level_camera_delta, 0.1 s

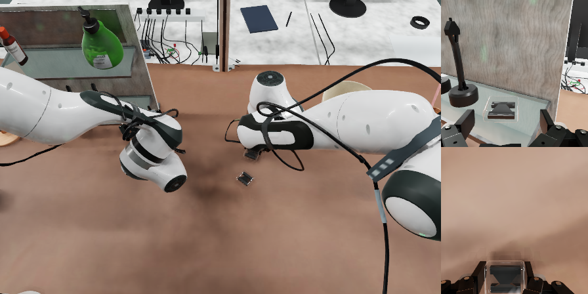R 125 865 527, -2 100 1, 90 2 -43, 52. L -286 752 606, -48 19 86, 87 -1 49, 85. Camera 887, 0 85 53, 100 -1 0

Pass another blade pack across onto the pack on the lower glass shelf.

R500471489498497498460 L521489456499501501499
